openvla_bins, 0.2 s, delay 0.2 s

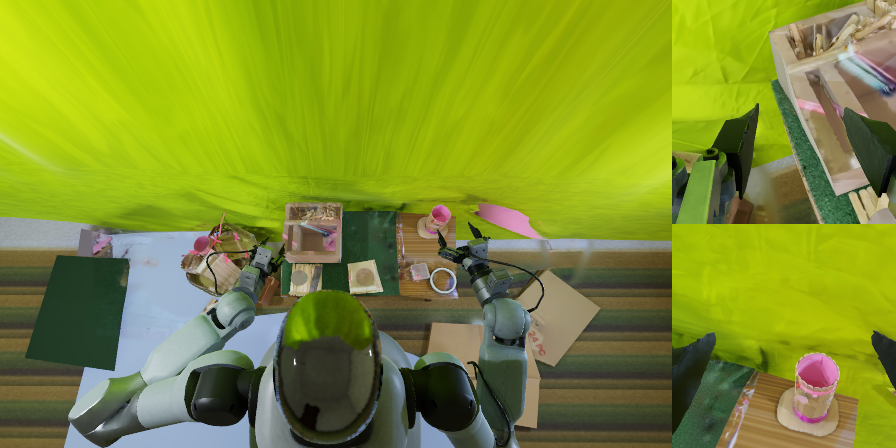R 343 7 1027, -22 -75 62, 97 -22 8, 92. L -198 60 1150, 21 -56 80, 94 34 0, 54. Camera 1243, -1 -37 -93

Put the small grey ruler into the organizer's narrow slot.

128 128 128 128 128 128 255 137 140 126 139 117 179 93
